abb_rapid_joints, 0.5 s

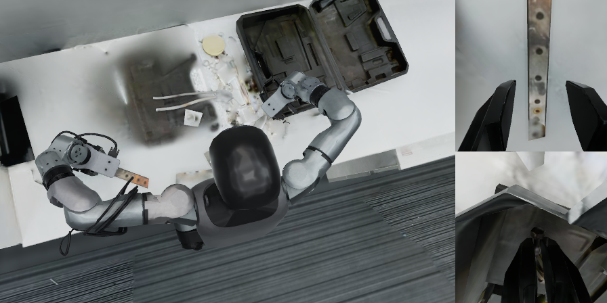R joints -93 -70 112 13 9 -11 50, 271 -244 32, -1 -1 -100, 87 49 -2, 5. L joints -96 103 -116 23 -9 -57 -59, 163 325 82, -13 -18 -98, -84 54 1, 42. Camera 0 133 1023, 14 -17 -97, -20 -97 14
T_ROB_R: MoveAbsJ [-92.6,-69.5,111.7,12.9,9.2,-10.5,50.0], vmax, fine, tool0;
T_ROB_R: g_MoveTo 5.0;
T_ROB_L: MoveAbsJ [-95.5,102.9,-116.2,23.1,-8.8,-57.3,-59.4], vmax, fine, tool0;
T_ROB_L: g_MoveTo 42.0;

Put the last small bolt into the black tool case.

T_ROB_R: MoveAbsJ [-92.7,-69.5,111.6,12.6,9.0,-10.1,49.9], vmax, fine, tool0;
T_ROB_R: g_MoveTo 18.0;
T_ROB_L: g_MoveTo 42.2;
